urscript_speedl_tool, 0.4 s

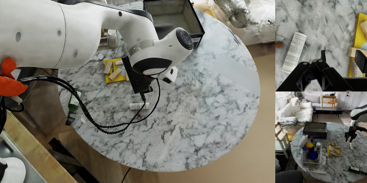R -6 666 379, -42 90 10, -35 -26 90, 54. Camera 774, 1 89 46, 100 -1 0

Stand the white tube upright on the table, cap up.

speedl(in_tool([-0.069, -0.130, -0.029, 0.09, 0.29, 0.56]), a=5)
rq_move(101)
